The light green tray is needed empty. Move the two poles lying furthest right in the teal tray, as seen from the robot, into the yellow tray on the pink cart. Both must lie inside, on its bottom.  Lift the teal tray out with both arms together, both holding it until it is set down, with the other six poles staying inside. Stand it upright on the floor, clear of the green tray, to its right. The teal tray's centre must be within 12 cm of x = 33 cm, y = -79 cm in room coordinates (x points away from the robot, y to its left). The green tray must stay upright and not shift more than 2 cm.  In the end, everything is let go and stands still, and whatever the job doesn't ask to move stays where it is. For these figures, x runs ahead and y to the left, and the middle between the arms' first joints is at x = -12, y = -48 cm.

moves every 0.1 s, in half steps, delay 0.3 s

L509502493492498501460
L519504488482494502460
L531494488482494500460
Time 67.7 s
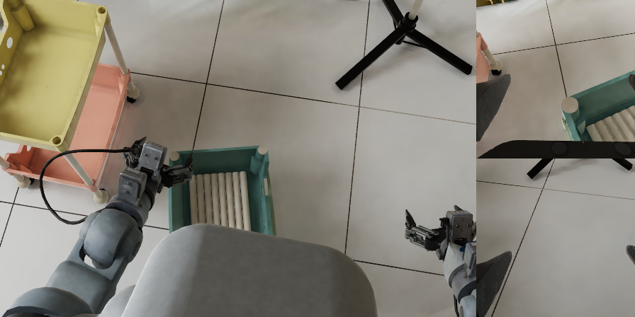C569 R601791334494560580600499508102e595719188 L465782366523556580595505469101e411732223

L533490490482494498470e472506552
L531496488482494498482e399482600
L529496489482498504491
L534498484482498504500
L537496486482496502500
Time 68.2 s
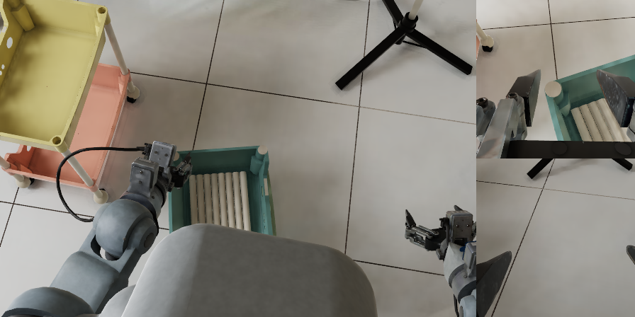C569 R601791334494560580600499508102e595719188 L469784362518569570597500475048e411734229

L538498483478494503500e478492607
L542498483476494503500e496500605
L546496483478494503500
L548502480478490501500
L553508474476488501500e559530558
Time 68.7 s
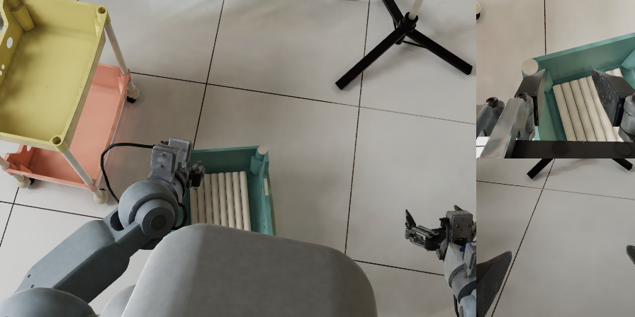C569 R601791334494560580600499508102e595719188 L477785356512582556598498482043e398731255

L555510473474486501500e565528559
L559510471480486500500
L561514471486484500500
L557518467492486503500e477412682
L546516479499488506500e506418658
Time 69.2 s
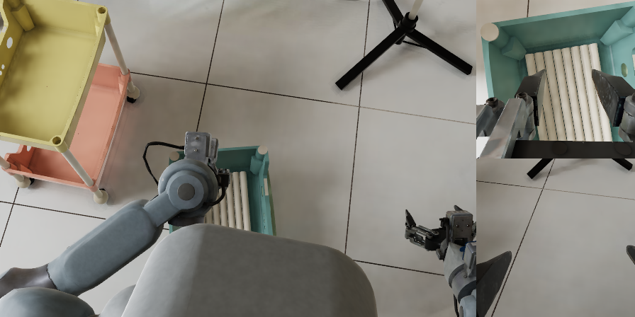C569 R601791334494560580600499508102e595719188 L489787349507593537600495494043e409735273

L544518479504492504500
L533516486510492503500
L516512486504496502500e518486532
L504504498
L498500504
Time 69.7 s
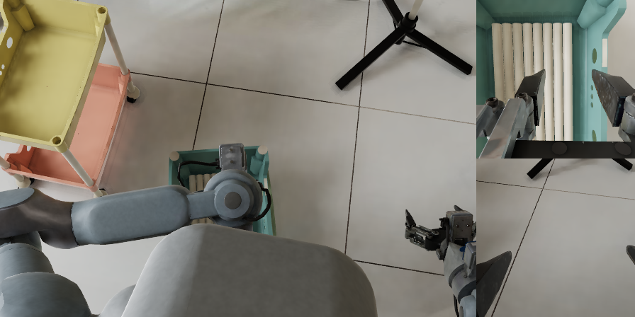C569 R601791334494560580600499508102e595719188 L502791341503594534600495508043e410723302

hold
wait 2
L500510484
L502520466
L503540453
L505550455e503508492
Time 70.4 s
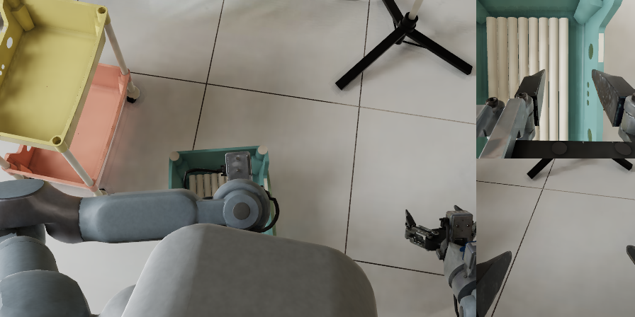C569 R601791334494560580600499508102e595719188 L504792340502593536600495508043e412722305

L500570468e505508493
L500584480
L495588489
L493586491
L494562497
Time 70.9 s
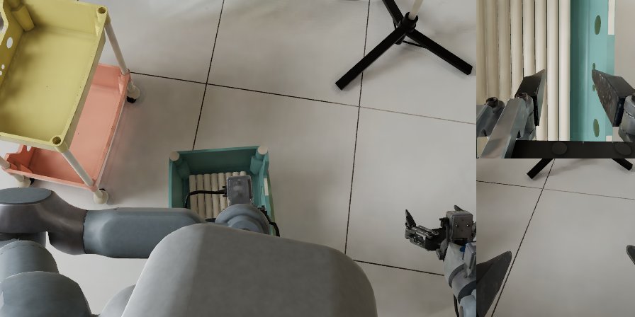C569 R601791334494560580600499508102e595719188 L505804333502593536600494508043e413724303

L496544496
L500532496
L500530496
L497520494500500500460
L498508496500500500460
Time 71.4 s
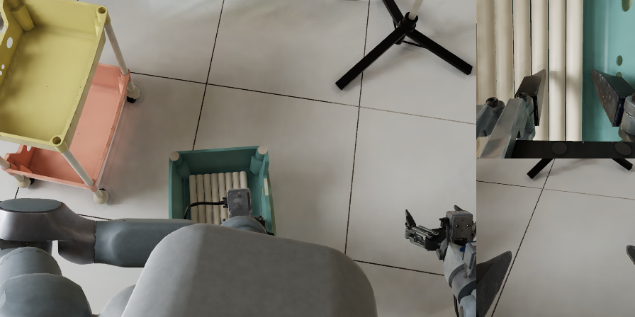C569 R601791334494560580600499508102e595719188 L504819332502593536600495508043e414727300

L500502496500500500468
L500502496500500500470
L500502496500500500471
L500502496500500500471
L500502496
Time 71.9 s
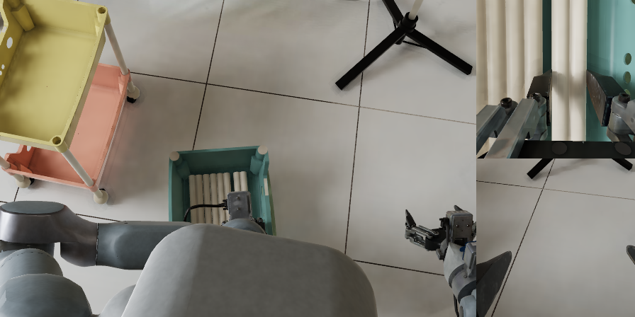C569 R601791334494560580600499508102e595719188 L504822332502593536600495508030e415728299

L500502496
L500502496
L500502496
L500502496
L500502496
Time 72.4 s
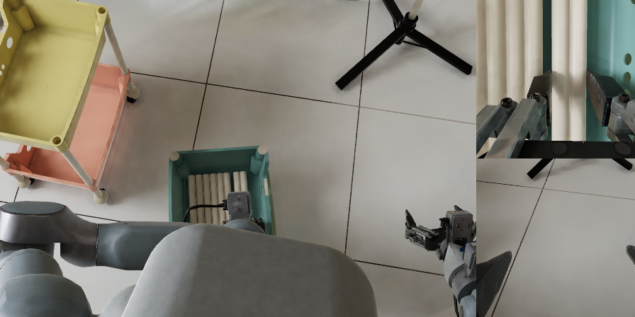C569 R601791334494560580600499508102e595719188 L504822332502593536600495508030e415728299

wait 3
L500476498
L500452498
L505434505
L510428515
L508428515
L508430515
L506426517
L506424517
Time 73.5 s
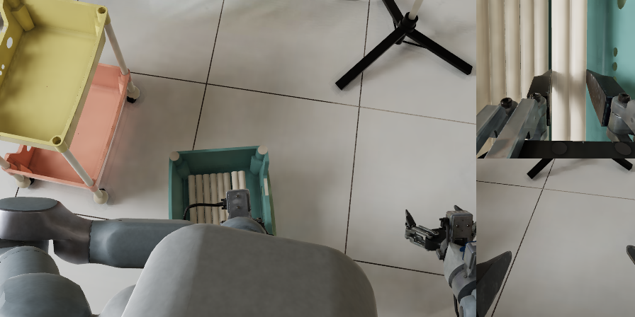C569 R601791334494560580600499508102e595719188 L503812329501594535600496508030e413726301

L502408520
L499396522e507378628
L481382546506502499490e488358620
L463378567508504501490
L445386579506502499490
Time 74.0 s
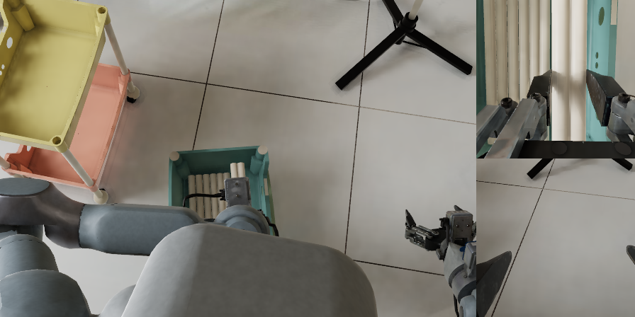C569 R601791334494560580600499508102e595719188 L503795329501595533599496510030e411718308

L436394586506502497490e422396503
L426400595506500497490e416392488
L423404598508500499490
L419406598506500497490
L421406598
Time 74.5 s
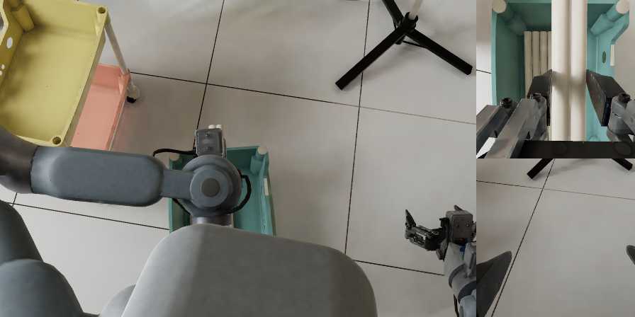C569 R601791334494560580600499508102e595719188 L490771343501594533600496508030e399691320

L415408602508498499490
L413412601508498499490e450440453
L404418596506498499490e454448449
L398422596508498499490
L403434586508496499490
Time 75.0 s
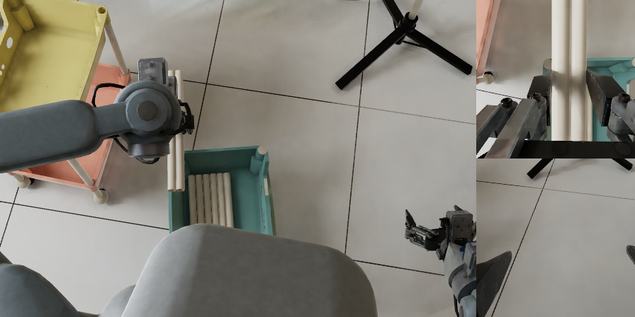C569 R601791334494560580600499508102e595719188 L469751363502594534600496506030e381673310

L408442577508496499490
L419452564508498499490
L422456559508498499490
L433464550506498499490
L439468545506498501490
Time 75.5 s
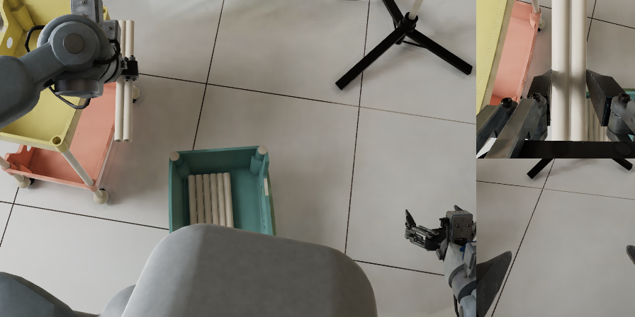C569 R601791334494560580600499508102e595719188 L446738381502593536600496506030e372665298

L442470541506500501490
L442470541506498499490
L436472542508498499490
L434474542508498499490
L422476539506498501490
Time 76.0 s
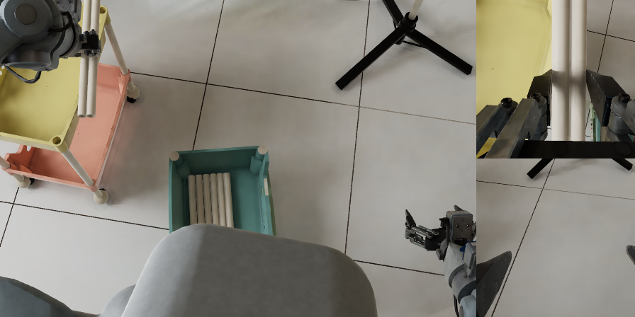C569 R601791334494560580600499508102e595719188 L431733391502592539600496505030e369662293

L411474545506498503490e502400484
L393474551508498503490e508394483
L377474553510498503490e510404481
L381476546510496503490e508428483
L399478536508494503490
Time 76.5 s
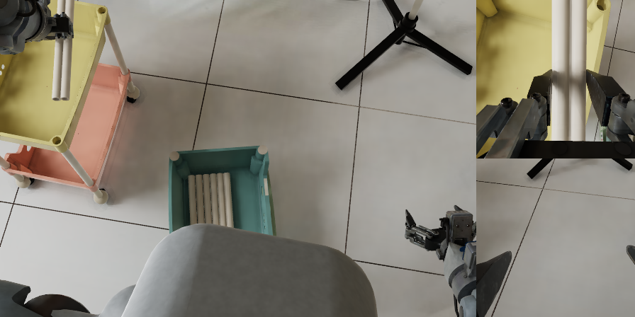C569 R601791334494560580600499508102e595719188 L419730398504591542600494504030e369649290

L452484522
L487488512e504488502
L501490506e504488502
L499488506
L501488506
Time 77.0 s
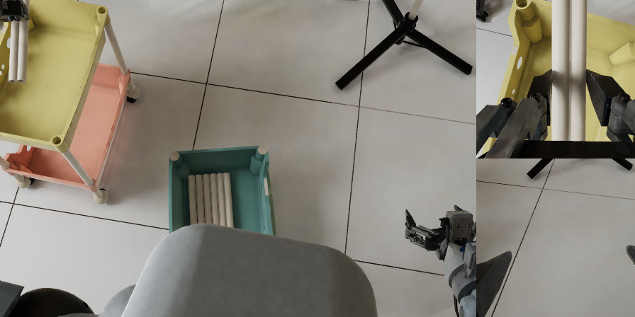C569 R601791334494560580600499508102e595719188 L400728406502589546600495506030e370638287

L501488506
L501488506
L501490506
L501490506
L500492504
L500492504
L500492504
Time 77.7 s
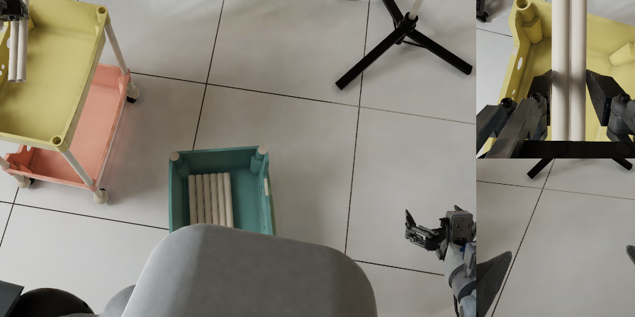C569 R601791334494560580600499508102e595719188 L399728406502589546600495506030e370637287

L500494504
L500494504
L502494504
L502494502
L500496502
L502496504
L502496502
L502496502
L502496502
L502496502
L502496502
L502496502
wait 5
L503520471492502501490
L507538443486502500490
L508570429484502500490
L506588429484502500490e502492500
L504596449488502499490e512486517
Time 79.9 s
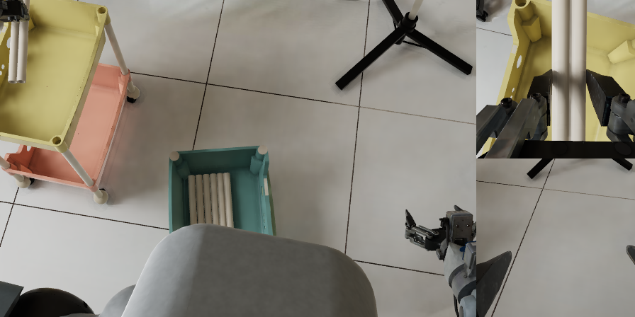C569 R601791334494560580600499508102e595719188 L400729403502590544600495505030e370636287

L499592470492500501490
L494590483
L495588489
L496572496e523492544
L496562496e525490543
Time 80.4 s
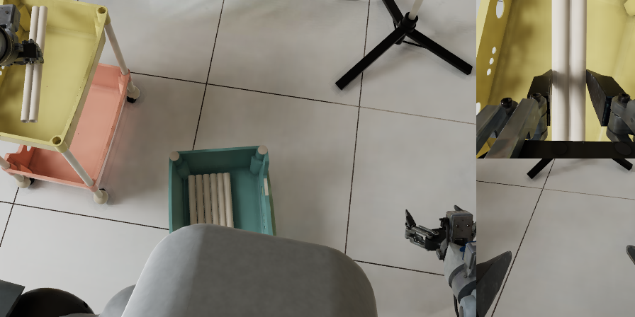C569 R601791334494560580600499508102e595719188 L402748392503593536600495505030e372635289

L491550493
L491546491
L496526496498500500514
L496510500500500500511
L496502500500500502509
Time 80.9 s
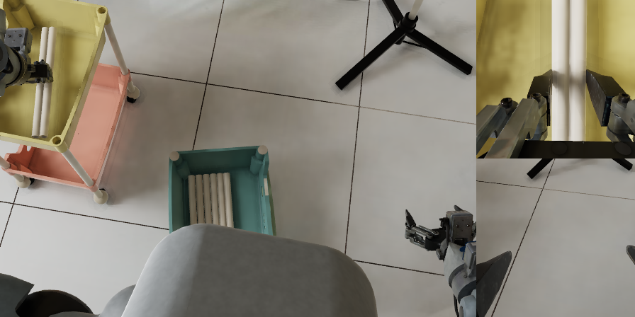C569 R601791334494560580600499508102e595719188 L402763391503593536600495505030e376635297

Le509490509
Le509490507
L498504496
L498504496
L498504498
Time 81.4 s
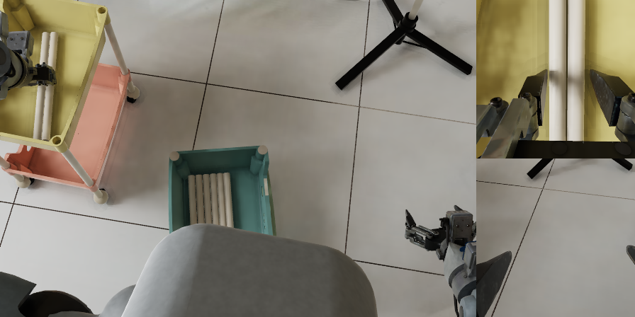C569 R601791334494560580600499508102e595719188 L402765392502593536600495505039e377635299

L498504498
L498504498
L496504496
L496504496
L496502498
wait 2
L498476498
L498448498
L502424502
L502420502
L504416500502500498494
L506412497500500498494e504456467
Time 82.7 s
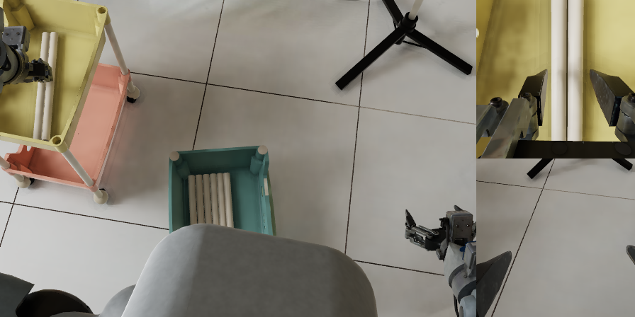C569 R601791334494560580600499508102e595719188 L401759391502594535600496505039e376632296

L521406490e512444468
L530402482500502500500
R468498500498500504460 L569444454495502495500
R434496500495500509460 L597484434493500493500
R403490501493498513460 L613522418491502491500
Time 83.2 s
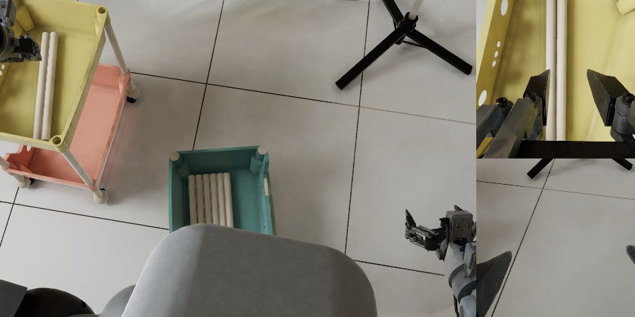C569 R601791334494560580600499508102e594719188 L404737390503594534600495505034e376623288

R396486504493498513461 L613534416493502493500
R394486506495498513473 L611544415493502493500
R392486507495498513485e489514507 L609552413495502493500
R394490504493498513500e493512511 L600566412497502492500e482550522
R392490503493496513500 L596574410497502492500e479564529
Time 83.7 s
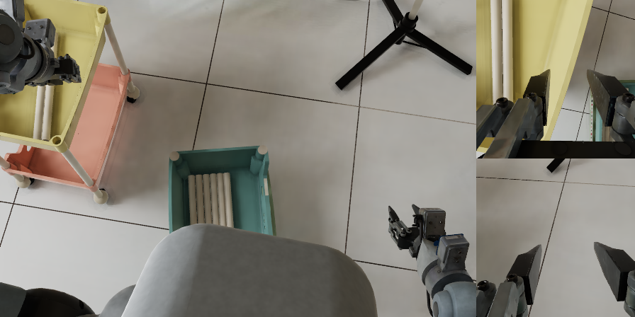C569 R583791334489564576599507508045e590722188 L427736374509595531599488507034e377619285

R392492503496496515500 L590584409499500492500
R392494505496498515500 L582588412503500494500
R394498504493498513500e489522523 L570600409504502496500
R392498505493498513500e495520529 L564604410504502498500e528568585
R394502502493496513500 L552610413504500498500e539584594
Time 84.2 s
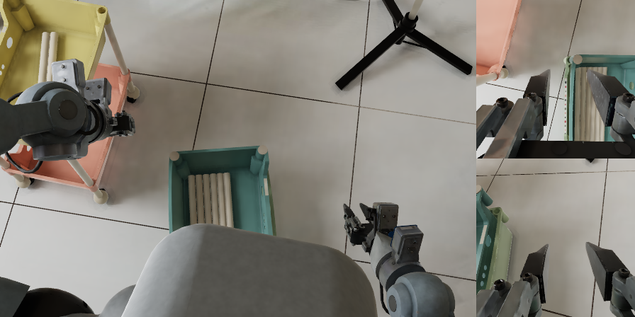C569 R558790334481566572598519509035e584727190 L450753356514594533598482508034e377628294

R392504503494498515500 L546614414505498495500
R396506502493498513500e479524531 L535610421506500497500
R395510500493498513500e488522536 L527606424506500499500
R413508500495498509500 L520582445506498499500e524616529
R432506500495498509500 L513562456e498602498
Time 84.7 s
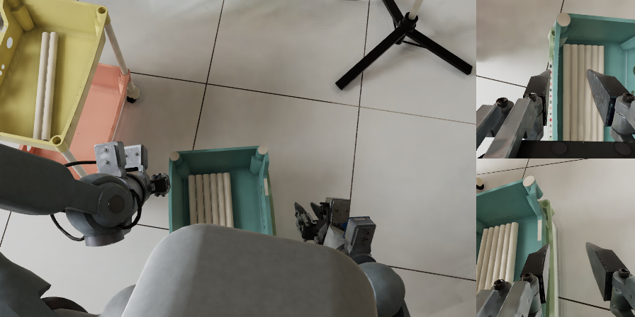C569 R532790335472568568595531508035e578733196 L463777340516590541597479508034e386645314

R464504500496498504500e506508519 L504532479
R490504501e520502514 L503512494
hold
hold
hold
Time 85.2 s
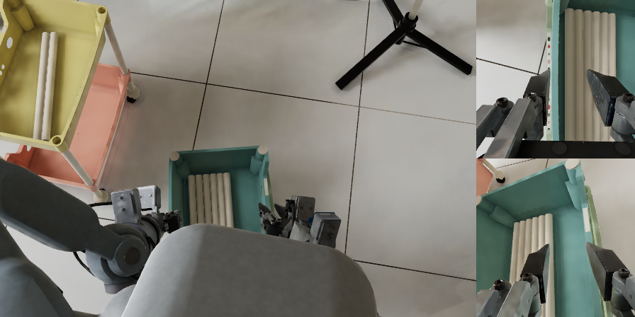C569 R516792335467569565592538507035e575737201 L467792330516588544597478508034e392665322

hold
R498530504 L500516502
R499560510 L502534504502500500500
R499584506e524504529 L500548502e492556487
R500590504e526504533 L500552500e483562474
R502578500 L494544499
R500564498 L498532500
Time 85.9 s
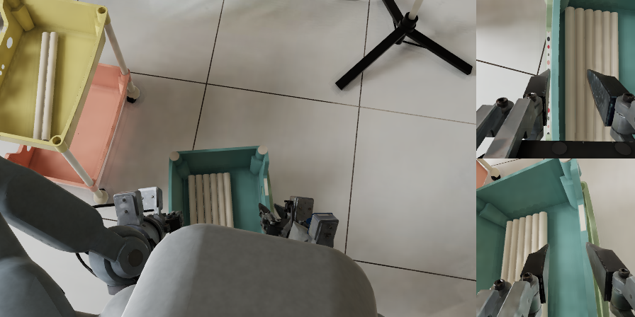C569 R516799336467568565592538507035e577737204 L468796330517588545597477507034e393669323

R498534498498502500465 L500518500500500500466e483528476
R498514498498502500465 L500508500500500500466e474526467
R496500500500500502476e515498508 L496502498500498500477
R500500500500500500495e519496508
R500500500500500500495
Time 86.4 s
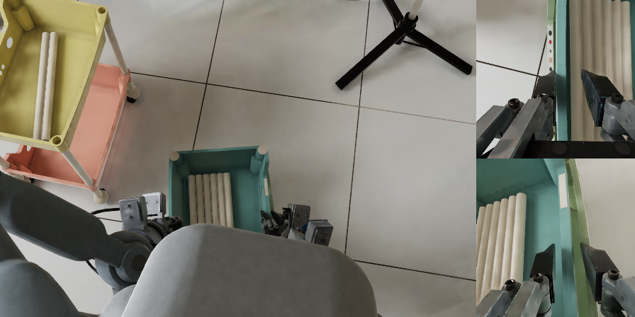C569 R516813337468569565593537507016e579738208 L468804330517588545597478507013e391678319

R500500500500500500495
R500480500 L498480500
R502460500 L500460500
R504442502 L502444502e462482466
R504436502 L502438502e457482457
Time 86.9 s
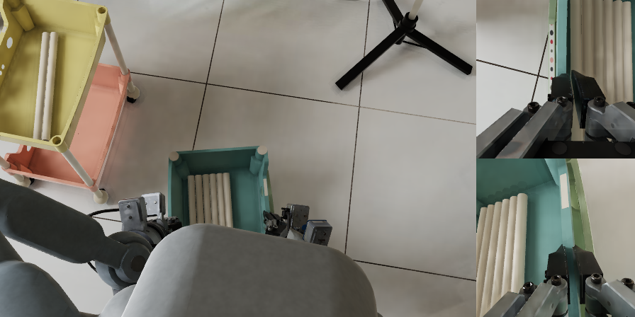C569 R516813336467569565592538507007e581738209 L467804330516588545597478508004e388679316

R502448504e529490507 L502450500
R504460504e536490514 L504462502
R505476505 L502478504
R503488506 L502490504e493502489
R502496502 Le495506493
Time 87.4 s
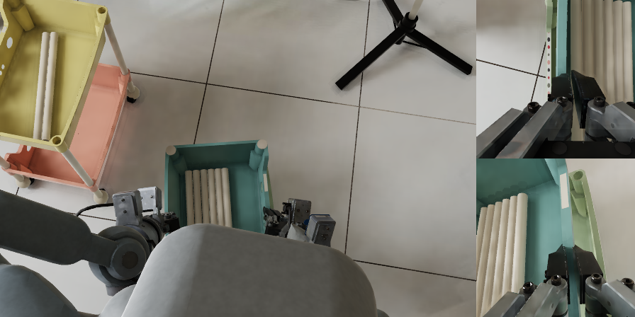C569 R515801336467569564592538506007e584736208 L467792330516588545597478508005e381675310

hold
hold
hold
R531498504 L529500505
R559498507 L557500509
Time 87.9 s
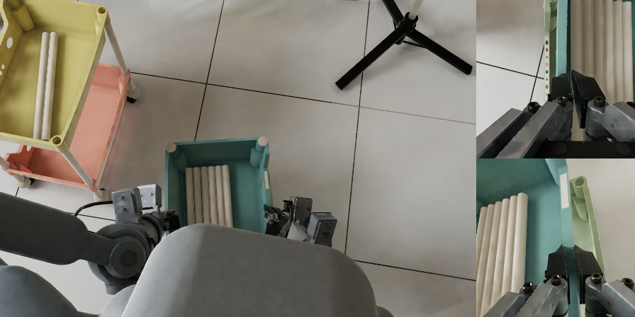C569 R516799336467569565592538507007e587735209 L467790330516588545597478508004e381675309

R594498513502504498495 L593498517500502500496
R611498515e575458505 L607498520e572566548
R621498518e584450508 L617498523502504498496e575574538
R621500518500502498495 L619500522
R621500518 L618500525500504500496
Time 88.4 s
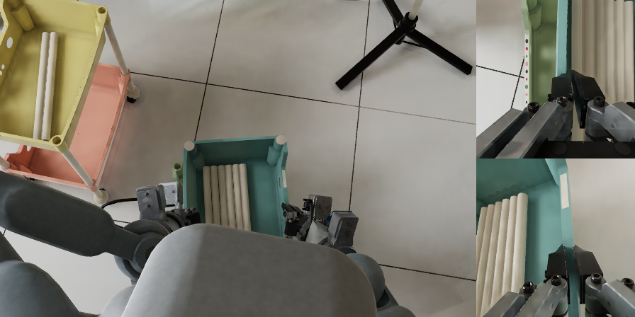C569 R528799337468569565592538506007e594731209 L480790332516588545597479507004e391680318

R621500516500504500495 L618498525e592560528
R621500516502506500495 L618498525e588562516
R620502514e553450510 L617500521502502498496
R620502514e552450514 L619500522
R623502516500504498495 L620498524500502498496
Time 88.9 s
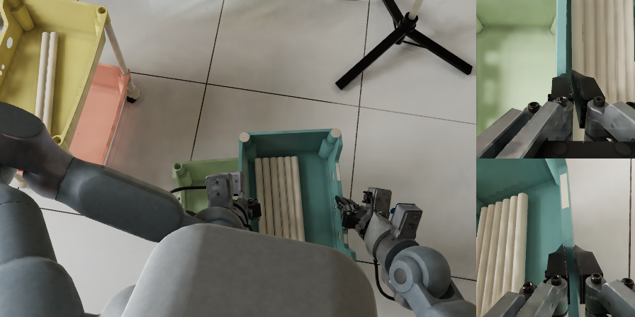C569 R557799341469569566593537504007e610720210 L508790337517588544598479504004e413695327

R617516517 L613514523500502498496e595536501
R612528515 L609526524502502498496e592540491
R588564510 L582560517
R563590507500504500495 L560586513
R528608501 L525602505
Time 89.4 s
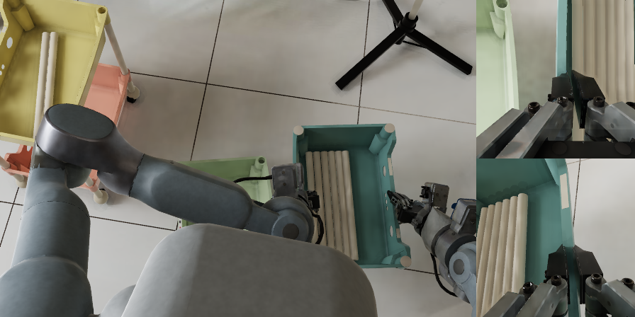C569 R585801345471569567593537502007e619711213 L537792341518588544598478502004e436705329

R510608497 L506604501
R502584498 L498580502e503550459
R502562496 L498560500e500544462
R504542500 L500542500
R502534502 L498532502
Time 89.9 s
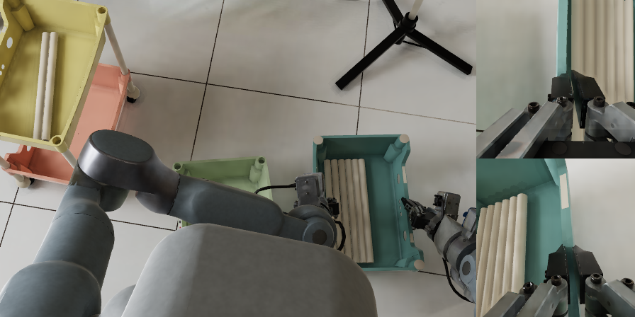C569 R596821346472568568593537501007e615719219 L547813343519588544597478502004e448715323

R502518502 L498516504
R502508500 L498508502
R502504498498500500521 L498506500500502502518e497512488
R500502498498500500521 L498506498500502502518e495512489
R500502498500500500517 L496504496498500500515
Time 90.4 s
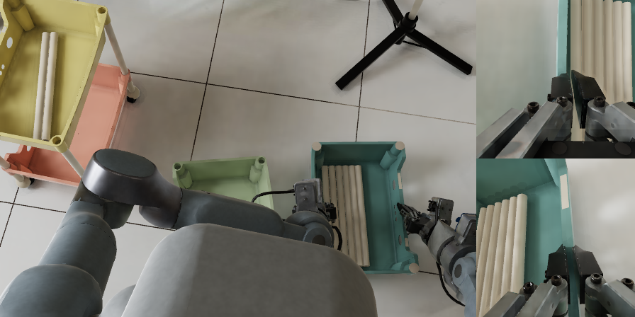C569 R596830346472568567593537501007e611723223 L547820343520587544597477502005e448721318

R500502500500500500506
hold
L504500498
L504500498
hold
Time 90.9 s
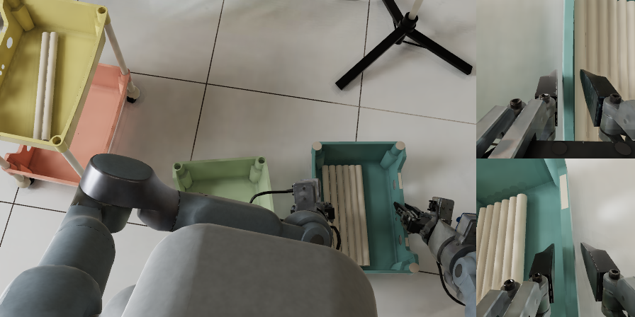C569 R596830346472569567593537500026e612722222 L546821343519588544598478501021e447722317

R501472494 L499472494
R505444489 L497444488
R511416487502500500534 L494416487500500500538
R512406484502498502534 L492404483502500498538
R527406477502498502525 L477402476502500498528e457484511
R543408473502500500508 L462406468500502498509e447484508
R537432476 L466430470
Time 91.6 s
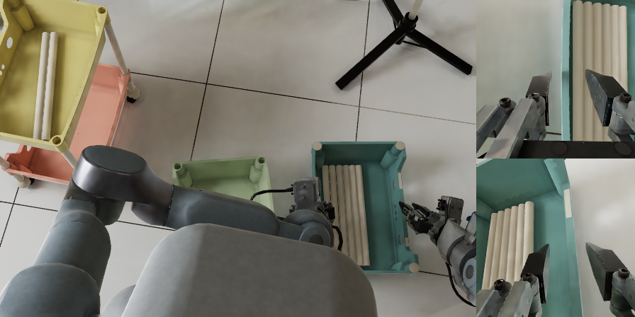C569 R598819343472569567593537500044e616716218 L544810341518588544598479502041e444719320

R526452483 L477448476
R509476489 L491472491
R502490496 L498488498
R496496500 L500496502
R496498500 L500496502
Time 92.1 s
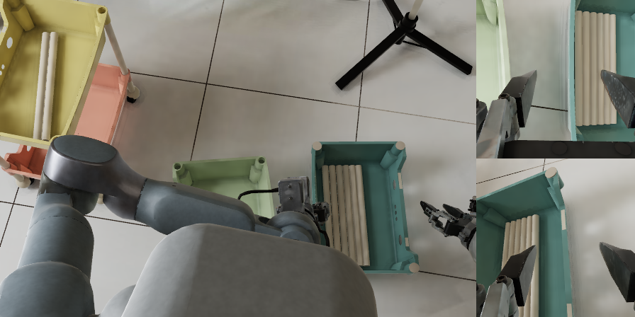C569 R607802338473569567593537500060e624702211 L537794335519588543598479501059e435715322

R496498500 L500498504
L500498504
L500498504
L500498504
L500498504
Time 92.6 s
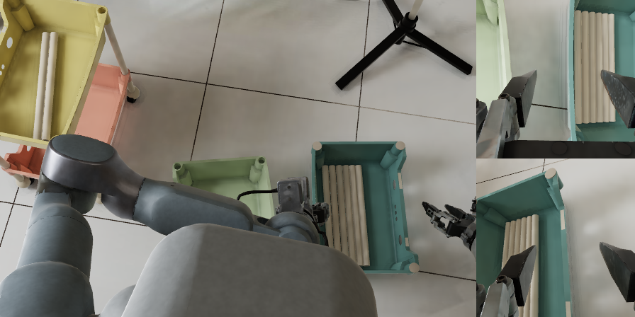C569 R607802338473569567593537500060e625701210 L537793334519588543598478501059e435715322

hold
hold
hold
hold
hold
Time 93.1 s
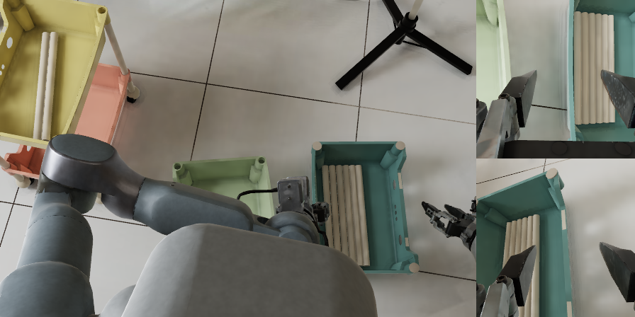C569 R607802338472569567593537500060e625701210 L537793335519588544598478501059e435715322

hold
hold
hold
hold
hold
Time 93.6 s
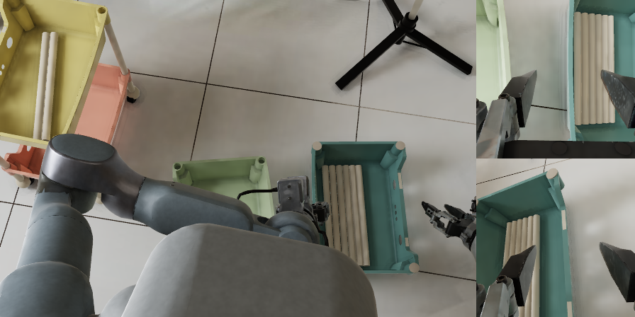C569 R607802338472569567593537500060e625701210 L537793335519588544598478501059e435715322

done
